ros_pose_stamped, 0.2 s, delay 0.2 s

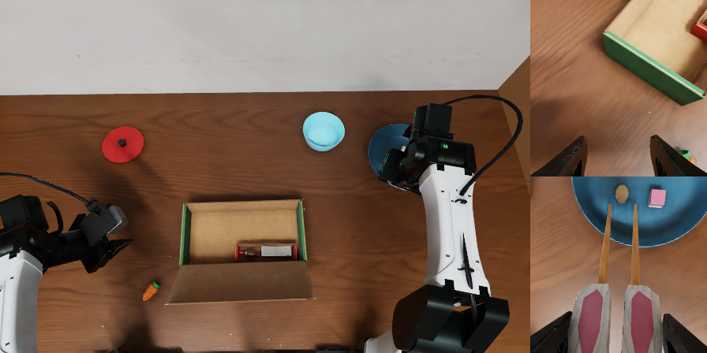R 388 -345 189, 28 -13 -95, -41 -91 1, 53. L 273 261 161, 38 -52 -76, -80 -59 1, 39. Camera 78 -32 896, 41 -2 -91, -2 -100 1
right_pose: {position: {x: 0.3883, y: -0.3449, z: 0.1895}, orientation: {x: 0.965, y: -0.206, z: 0.155, w: 0.037}}
right_gripper: {position: 0.0535}
left_pose: {position: {x: 0.2733, y: 0.2614, z: 0.1610}, orientation: {x: 0.839, y: -0.422, z: 0.305, w: 0.158}}
left_gripper: {position: 0.0390}

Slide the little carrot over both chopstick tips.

right_pose: {position: {x: 0.3914, y: -0.3455, z: 0.1880}, orientation: {x: 0.966, y: -0.206, z: 0.150, w: 0.035}}
right_gripper: {position: 0.0526}
left_pose: {position: {x: 0.2735, y: 0.2613, z: 0.1610}, orientation: {x: 0.839, y: -0.423, z: 0.305, w: 0.158}}
left_gripper: {position: 0.0396}
